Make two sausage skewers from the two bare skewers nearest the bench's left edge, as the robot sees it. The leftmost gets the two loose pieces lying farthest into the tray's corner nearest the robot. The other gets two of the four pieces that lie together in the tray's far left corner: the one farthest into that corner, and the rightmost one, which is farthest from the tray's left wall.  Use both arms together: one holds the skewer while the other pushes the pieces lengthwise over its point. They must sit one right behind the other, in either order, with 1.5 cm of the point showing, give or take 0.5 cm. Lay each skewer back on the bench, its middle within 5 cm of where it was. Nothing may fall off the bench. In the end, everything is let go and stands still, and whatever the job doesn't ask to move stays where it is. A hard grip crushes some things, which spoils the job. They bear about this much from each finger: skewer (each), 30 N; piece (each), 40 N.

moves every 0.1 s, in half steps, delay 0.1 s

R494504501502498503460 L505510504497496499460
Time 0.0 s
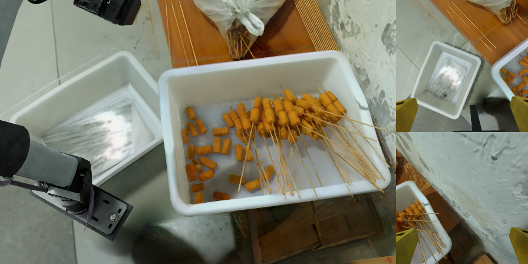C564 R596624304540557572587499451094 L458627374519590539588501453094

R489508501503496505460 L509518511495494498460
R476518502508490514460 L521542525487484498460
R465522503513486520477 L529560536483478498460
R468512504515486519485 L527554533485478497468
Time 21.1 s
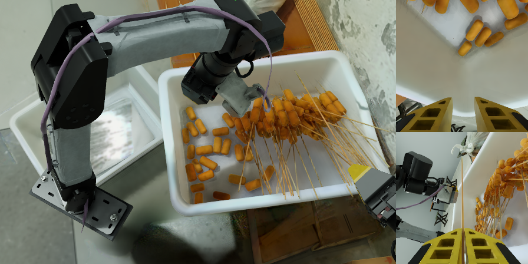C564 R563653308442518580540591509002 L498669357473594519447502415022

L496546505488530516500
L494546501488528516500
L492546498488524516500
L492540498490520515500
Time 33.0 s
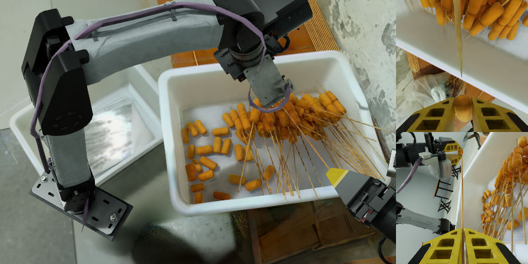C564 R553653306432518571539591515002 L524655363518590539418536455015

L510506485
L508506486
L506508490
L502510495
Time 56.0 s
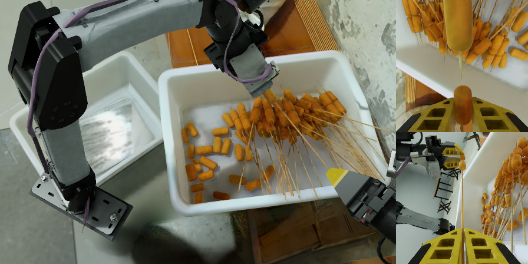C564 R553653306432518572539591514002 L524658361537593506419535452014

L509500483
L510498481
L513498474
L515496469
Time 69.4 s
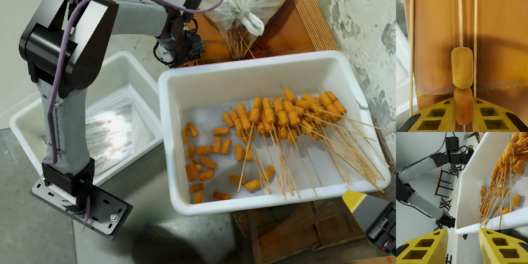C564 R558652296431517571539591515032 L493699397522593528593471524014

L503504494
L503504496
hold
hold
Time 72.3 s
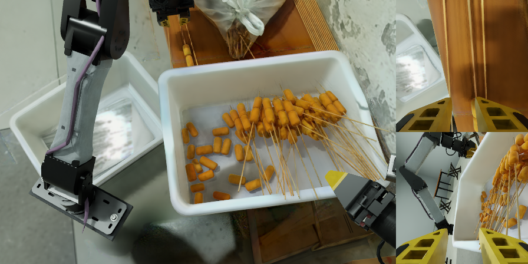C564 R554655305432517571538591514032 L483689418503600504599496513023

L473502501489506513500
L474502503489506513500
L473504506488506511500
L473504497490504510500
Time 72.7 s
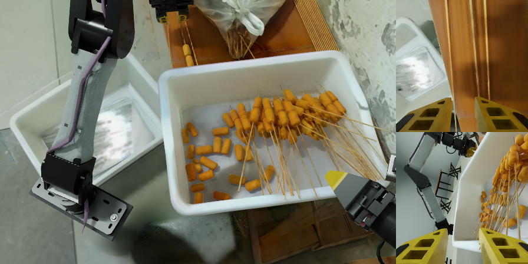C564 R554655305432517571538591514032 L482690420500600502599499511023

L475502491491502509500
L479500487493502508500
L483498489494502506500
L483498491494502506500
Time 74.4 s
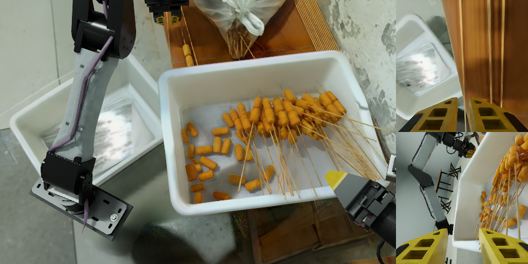C564 R554655305432517571538591514032 L479691419496600497599504509011

L498530505
L497534504
L497532502
L495530503
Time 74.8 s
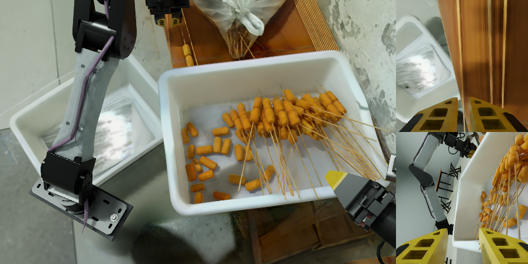C564 R554655305432517571538591514032 L479693420496600497599504509011

L495530503
L495530503
L497532502
L497526502
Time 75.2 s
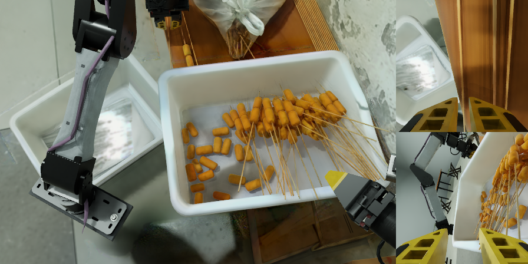C564 R554655305432517571538591514032 L479696420496600498599504510011

L497520499
L497514499
L497512499
L496512497
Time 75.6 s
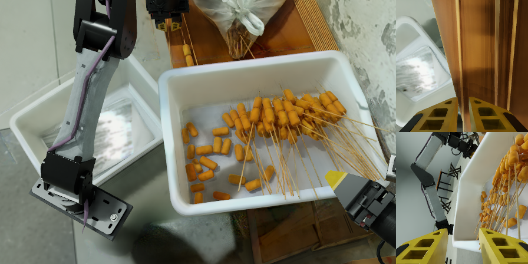C564 R554655305432517571538591514032 L479698421496600498599504510011

L496510497
L496508497
L497504499
hold
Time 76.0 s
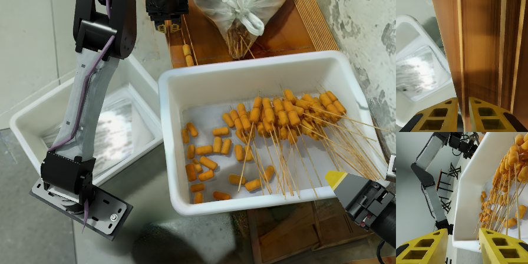C564 R554655305432517571538591514032 L478699420496600497599504510011

hold
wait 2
L500500500
L502504499
L502510499
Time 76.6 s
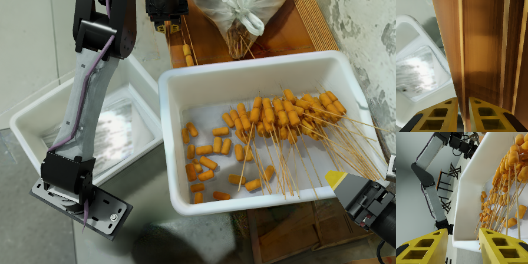C564 R554655305432517571538591514032 L478700420496600497599504510011

L502512499
L503508501
L504506503
L504508503
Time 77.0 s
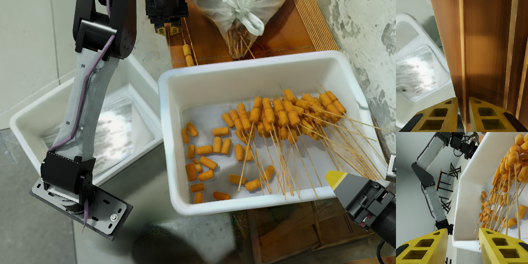C564 R554655305432517571538591514032 L478701420496600497599504510011

L504508503
L504508503
L503508501
L503508501
L502508499
L502508499
L502508499
L502508499
L502508499500500500494
L502508499500500500494
L501508497
L499508498
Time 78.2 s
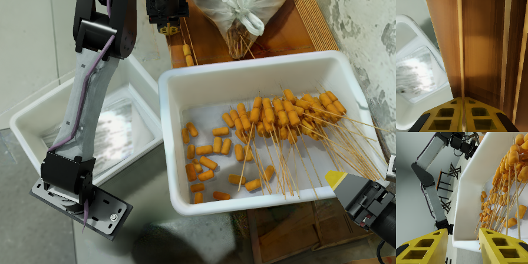C564 R554655305432517571538591514032 L478701420497600497599503510002

L498508497
L498508497
L498508497
L498508497
L498508497
L498508497
L498508497
L498508497
L498508497
L498508497
L498500497
L498494497
L499472498502500499500
L500450500503500496500
L501410502503500489500
L502372503506498483500
L505340509514500472500
L506326503517500465500
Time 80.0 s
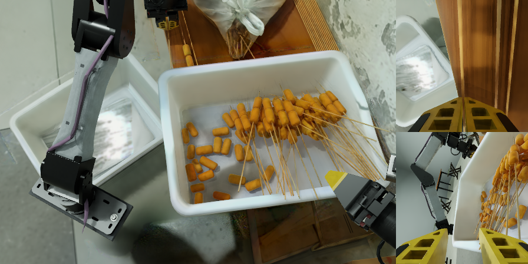C564 R554655305432517571538591514032 L478693422500600499599500511002

L509358495516502471500
L514362497521504468500
L519368496526504465500
L523374487524502466500
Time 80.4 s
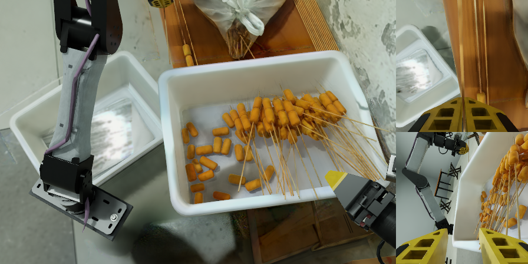C564 R554655305432517571538591514032 L477677422511599505599488512002

L528374484524500469500
L542390468515496478500
L552410446504490486500
L544438448498490492500
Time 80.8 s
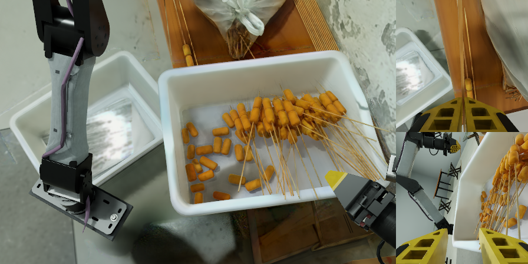C564 R554655305432517571538591514032 L478664420521597513597477512002

L551452431494488497500
L547458424496484500500
L543456417497480502500
L546448417503478501500
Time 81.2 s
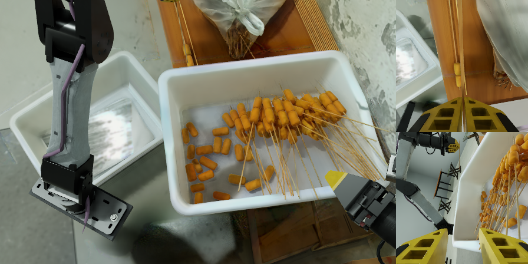C564 R554655305432517571538591514032 L486662410520598508596479517002

L546446422509478500500
L546450422511476499500
L532456450512480498500
L534458454514478497500
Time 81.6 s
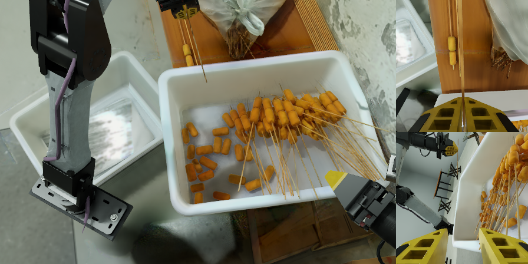C564 R554655305432517571538591514032 L495659394515599508596484524002

L538460449514478497500
L542462435515476498500
L535458451514482497500
L538458449512482493500
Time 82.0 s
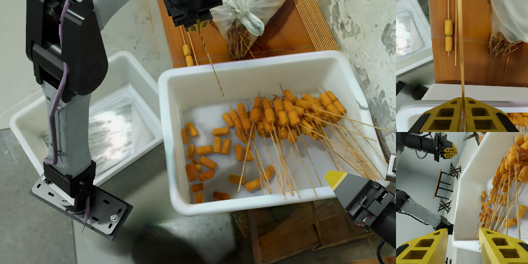C564 R554655305432517571538591514032 L501658384511599512594486530002

L539462446510480492500
L540466436508478493500
L534466449508482493500
L537466447504484491500
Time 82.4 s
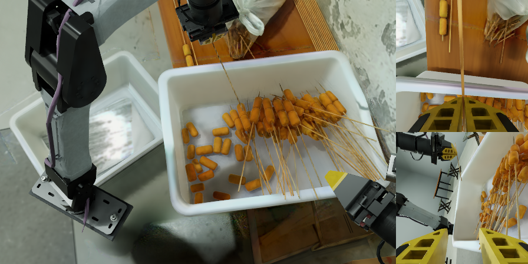C564 R554655305432517571538591514032 L506657377510598514593485535002

L540470444503486489500
L546472435500486488500
L537472447500488488500
L541472445498490488500
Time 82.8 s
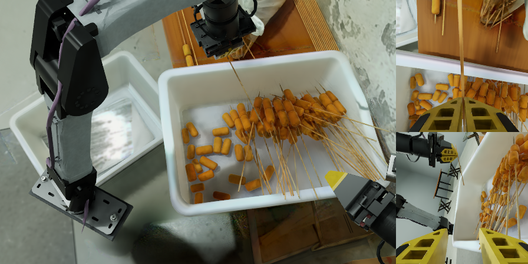C564 R554655305432517571538591514032 L513657369511598514591484539002

L546472442496490484500
L555474435493490483500
L547474444493492483500
L549476441493492483500
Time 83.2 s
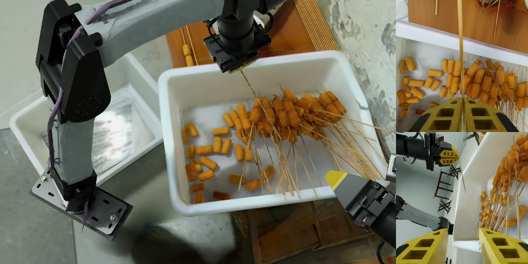C564 R554655305432517571538591514032 L519657360513598512589483541002

L554478440493492483500
L559480433493492483500
L563480424494494485500
L564484418493494488500
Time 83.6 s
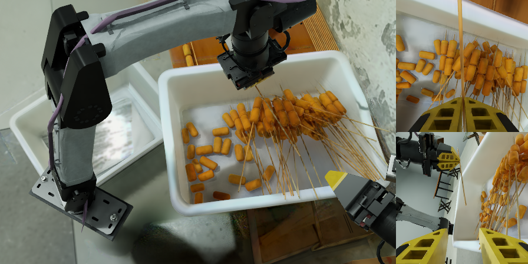C564 R554655305432517571538591514032 L527656349517598509588481543002

L555484430494494490500
L547486437495492491500
L538486445498492492500
L535484451498494492500
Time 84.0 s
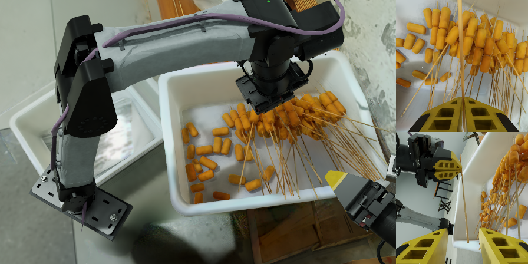C564 R554655305432517571538591514032 L534657339519598507588480543002

L528484464499494494500
L526484472501494493500
L523484476502494495500
L520484478502496495500
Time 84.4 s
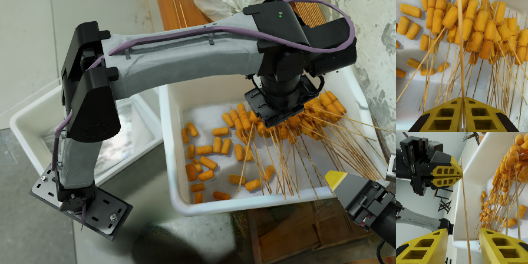C564 R554655305432517571538591514032 L537657333520598507587479545002

L520482478
L516484480
L513484486
L512484484
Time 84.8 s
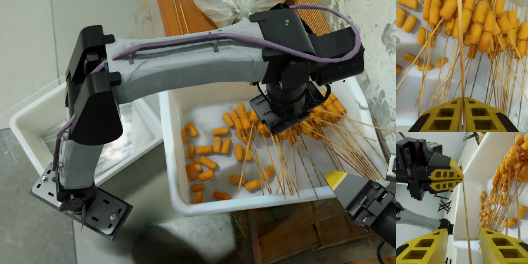C564 R554655305432517571538591514032 L539657331520598507587479545002

L514484483
L513484486
L510484490
L506486494
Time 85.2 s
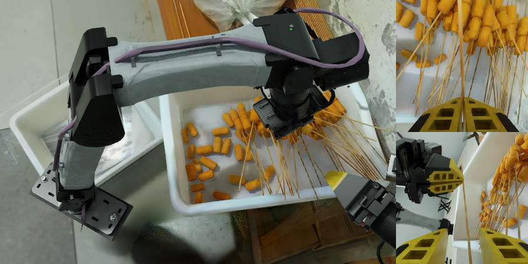C564 R554655305432517571538591514032 L540656329521597507586478545002

L507484496
L507484496
L506484494
L504488495
